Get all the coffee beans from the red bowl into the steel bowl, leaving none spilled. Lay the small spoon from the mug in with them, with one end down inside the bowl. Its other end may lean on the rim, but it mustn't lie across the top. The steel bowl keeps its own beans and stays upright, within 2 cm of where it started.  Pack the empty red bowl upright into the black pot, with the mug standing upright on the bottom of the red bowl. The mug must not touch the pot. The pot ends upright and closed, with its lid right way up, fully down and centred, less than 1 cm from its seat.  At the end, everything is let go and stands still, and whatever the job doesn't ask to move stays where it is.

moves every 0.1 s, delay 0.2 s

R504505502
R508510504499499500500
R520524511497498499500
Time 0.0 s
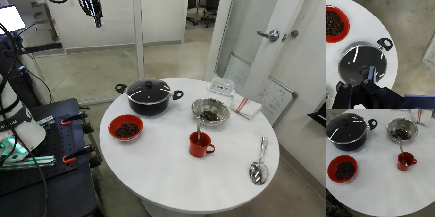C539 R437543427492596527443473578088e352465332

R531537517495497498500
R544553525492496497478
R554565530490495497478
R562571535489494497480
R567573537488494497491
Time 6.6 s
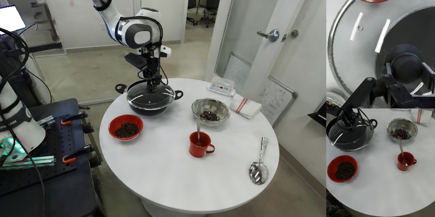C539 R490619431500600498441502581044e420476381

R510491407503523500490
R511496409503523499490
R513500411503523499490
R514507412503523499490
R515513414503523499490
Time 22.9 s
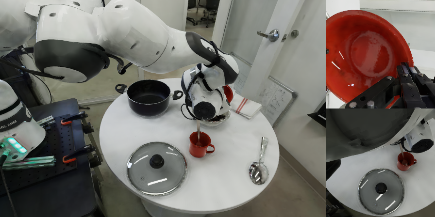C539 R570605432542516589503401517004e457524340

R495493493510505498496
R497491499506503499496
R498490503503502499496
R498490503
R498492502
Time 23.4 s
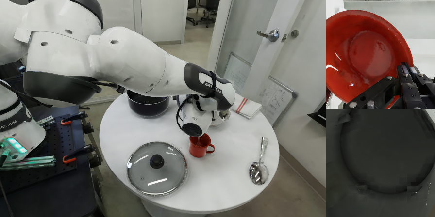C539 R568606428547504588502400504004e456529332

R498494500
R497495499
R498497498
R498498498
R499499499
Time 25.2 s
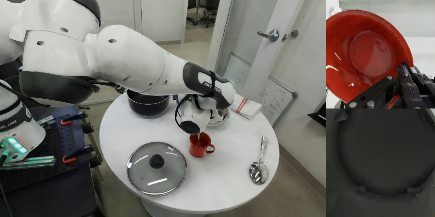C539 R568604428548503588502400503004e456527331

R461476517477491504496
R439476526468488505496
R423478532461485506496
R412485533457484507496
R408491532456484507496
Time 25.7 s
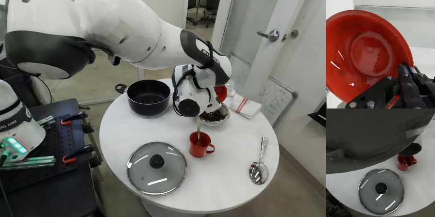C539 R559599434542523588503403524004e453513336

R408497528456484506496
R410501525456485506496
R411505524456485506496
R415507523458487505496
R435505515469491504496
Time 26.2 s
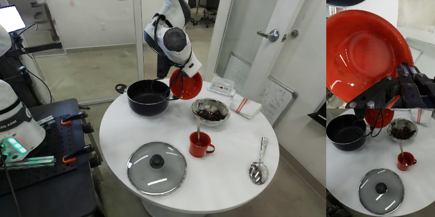C539 R528597449522569569500429570004e438485358

R433511516469490504496
R430519515466489506496
R425531516462487507496
R422537521460487507496
R435541518464488506496
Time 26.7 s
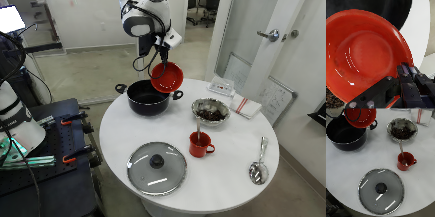C539 R504598458511593536491465593004e420475379

R454544513467489505496
R479542505475491503496
R497541500480493502496
R506534497486495502496
R508526496489497501496
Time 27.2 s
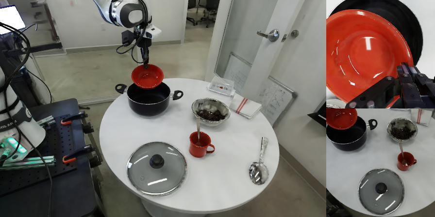C539 R480607466503600503480498598004e412476391

R506520497492497501496
R503516498493497501496
R501515498493497501496
R500515498493497501496
R500514500495497500496
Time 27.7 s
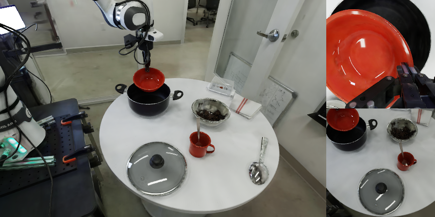C539 R482611465502600497480503598004e414479395

R500511501497498500496
R500507501
hold
R500498500
R499496500
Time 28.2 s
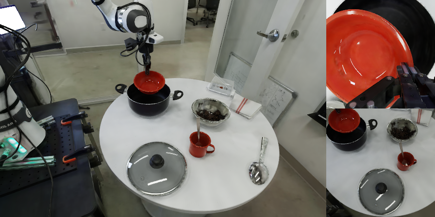C539 R482615465502600492477509597004e415482398

R499497499
R498497499
R498498498
R498498498
R498498498
R498498498
R498498498
R498498497
R498499497
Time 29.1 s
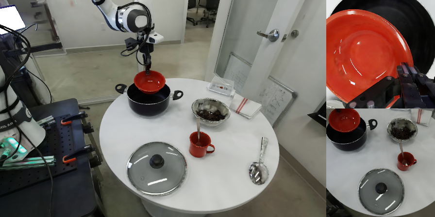C539 R482615465502600492477508597004e415482398

R498500497
R498500498
hold
hold
hold
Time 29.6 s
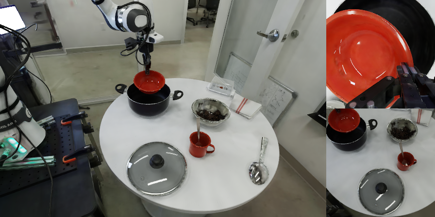C539 R482615464502600492477508597004e415482397

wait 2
R502508501
R503516501
R504537502
R505557503
R506571505
R506578506
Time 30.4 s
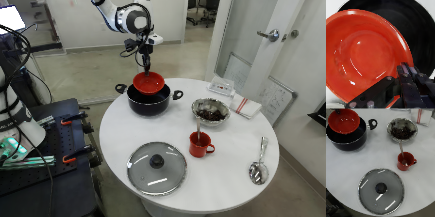C539 R481617464501600491477509597004e416483398

R507568507
R509555510
R511540512
R511530513
R511521512
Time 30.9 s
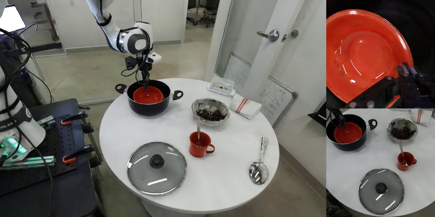C539 R480639462501600491476509597004e421494405

R510515511
R508511509502501499536
R506510507502501499536
R505509506502501499534
R505509506501501500525
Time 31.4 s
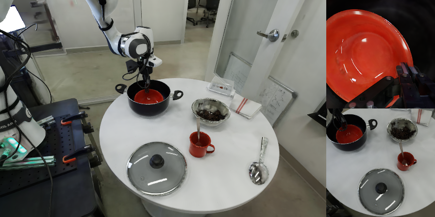C539 R481643463501600491476509597010e422497407

R505510505501501500516
R505510505501501500507
R505510505
R504510506
R504509506
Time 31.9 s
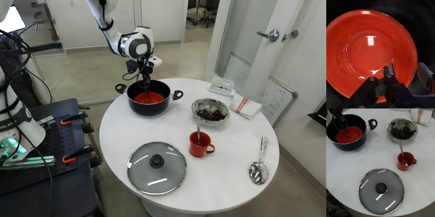C539 R481643463501600491476509597040e423497407

R504507506
R503505505
R502502503
hold
hold
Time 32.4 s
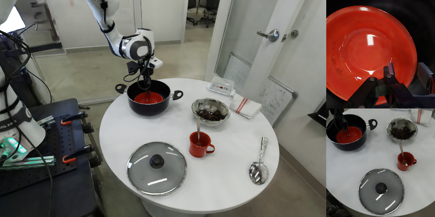C539 R482646464501600492477509597040e423499408

R499498499
R499498499
R499498499
R499498499
R499498498
R499498498
R499498498
R499498498
R499498498
R499498498
R499498498
R499498498
R499499498
R499499498
R498499498
R498500498
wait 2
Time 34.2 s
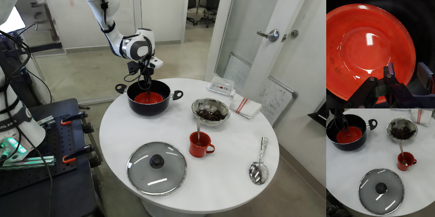C539 R482646464501600492477508597040e424500408

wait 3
R500493501
R500486501
R500469501
R499454500
R505447488500502501500
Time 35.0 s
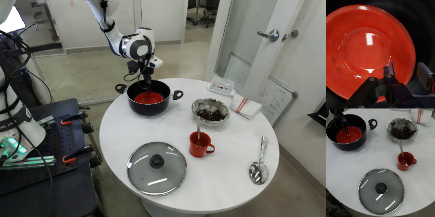C539 R482644464502600493477508597040e423498407

R511446478500504501500
R526454455501516503500
R538462437503526506500
R549472425505537508500
R554478420507544509500
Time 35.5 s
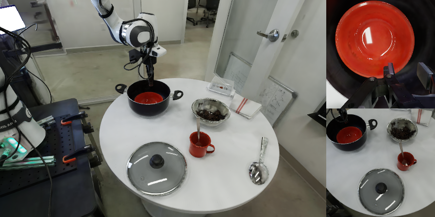C539 R489626457500600496489504599040e422488398

R555484421507548509500
R554487424507550509500
R553489428507552510500
R554490432508552510500
R558490434508552510500
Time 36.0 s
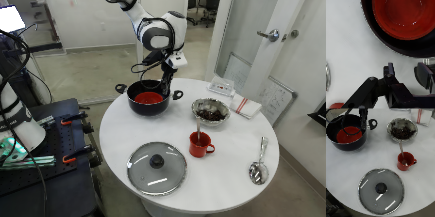C539 R509619428492599508540496591040e428483385

R562492434509552510500
R561495438508549510500
R561500442508547510500
R553504453506540510500
R547506463505534509500
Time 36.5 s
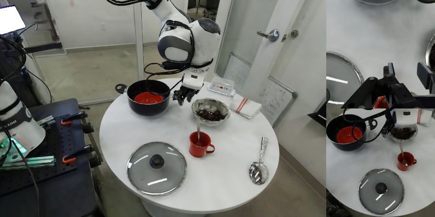C539 R529614399493596526588493547040e435484373

R537507477503524507500
R529508487502517506500
R520508497501510504500
R514507502500506504500
R510507504499504503500
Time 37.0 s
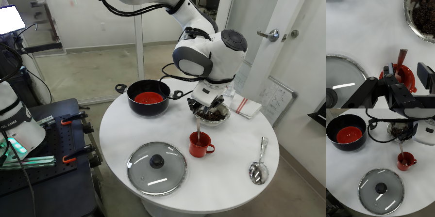C539 R541613384498594534599497514040e441489367

R509506503499503503500
R508506503499502503500
R508507503499502503500
R508506502
R507505501
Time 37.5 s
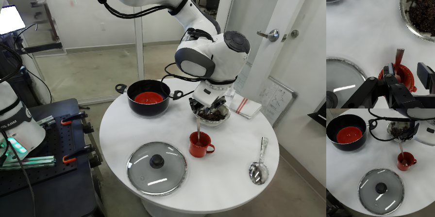C539 R542613385498594535599499510040e442490367

R505502500
R503499499
R500498499
R499497499
R497498499
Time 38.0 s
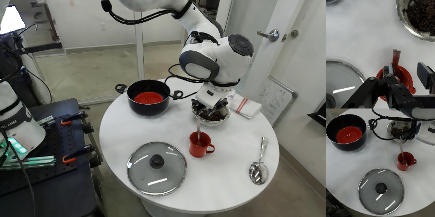C539 R544615385496594535600501509040e444493367

R497499499
R497499499
R497499499
R497499499
R497499500
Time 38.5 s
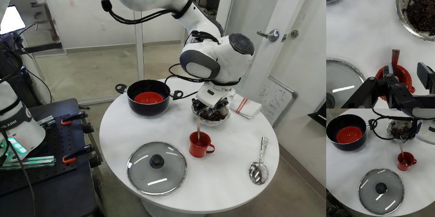C539 R545615385496594534600501509040e444493367

R497499500
R497499500
R497499500
R497499500
R498498500
R498498500
R499498500
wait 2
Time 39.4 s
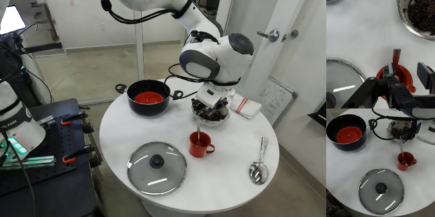C539 R544615385496594534600501509040e444493367

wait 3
R500507501
R500514502500499500500
R500530506
R501545510500498499500
R504553512
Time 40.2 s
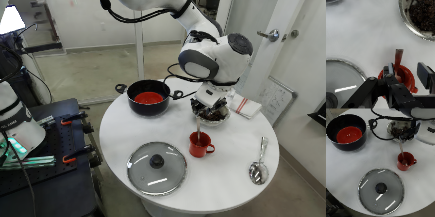C539 R543616385495594534600502509040e444493368

R506554513501498498500
R508544511501499497500
R512533510502499497500
R515520507503500497500
R517512505503500497500
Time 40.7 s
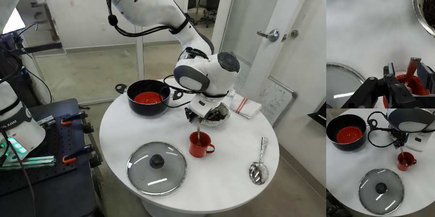C539 R539630389493594532599504511040e447499369

R517508504503500496500
R516507504503500496500
R515508503503500497460
R514508503503500497460
R512508502502500498463
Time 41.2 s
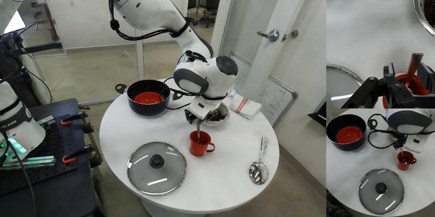C539 R540632390494594533599503511037e448501370

R509507501501500498473
R505504500501500499482
R502501501500500500492
hold
R499497501
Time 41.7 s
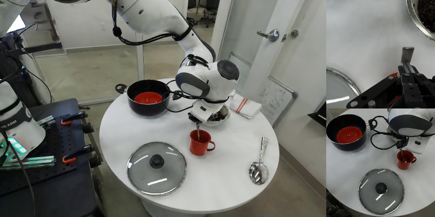C539 R543635390496594534599500511000e449504370

R498498500
R497498500
R497499500
R497499500
R497499500
R497499499
R497499499
R497499499
R497499499
R497499499
R497498499
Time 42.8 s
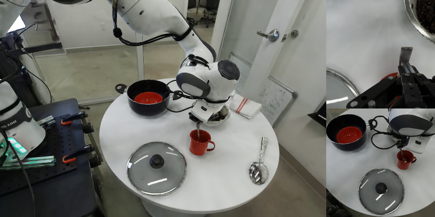C539 R544635391496594534599500511000e450504370

R498498499
R498498499
R498498499
R499498499
R499498499
hold
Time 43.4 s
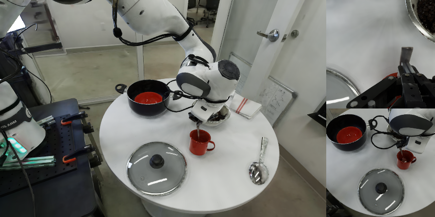C539 R543635391496594534599501511000e450504370

hold
hold
hold
hold
hold
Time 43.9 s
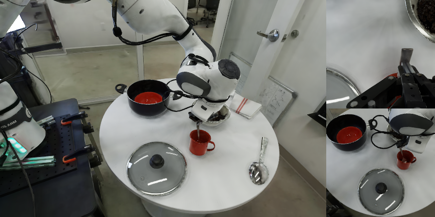C539 R543634391495594534599501511000e449504370

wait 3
R500498499
R500495498
R500492497
R500489497
R500487497
R500487497
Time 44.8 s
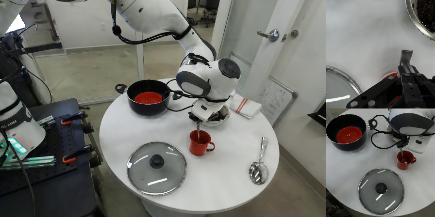C539 R543633390496594534599501511000e449503370

R500483495501500500540
R500480493500500500540
R500480493500500500540
R500482494500500500537
R499488497500500500528
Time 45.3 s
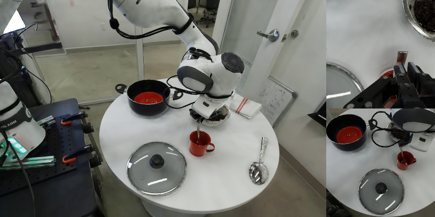C539 R544628388496594534599500511016e448500369

R499494499500500500519
R499499500500500500510
hold
hold
hold
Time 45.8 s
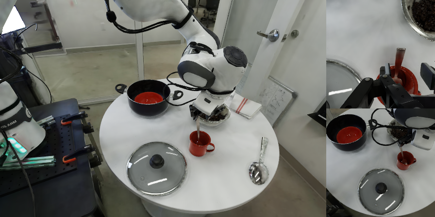C539 R543624387496594534599500511049e446497368

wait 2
R500505505500501500500
R499510510
R498516512
R500521512
R502525510
R505528509
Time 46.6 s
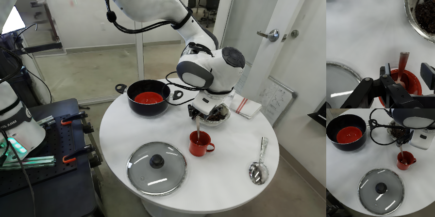C539 R542625389494594534599502512049e446497369

R507527508500502498500
R508525508501502498500
R510518506501503497500
R511513505501503497500
R512509505501502497500
